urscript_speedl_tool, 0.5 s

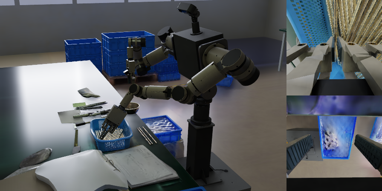R -87 730 2219, 2 100 -3, -36 4 93, 76. L -222 807 1565, -56 81 -18, 82 57 3, 5. Camera 845, 0 34 94, 100 0 0

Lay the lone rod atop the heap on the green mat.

speedl(in_tool([0.000, 0.000, 0.000, 0.00, 0.00, 0.00]), a=5) # right
rq_move(0) # right
speedl(in_tool([0.001, 0.000, 0.007, 0.00, 0.00, 0.00]), a=5) # left
rq_move(240) # left
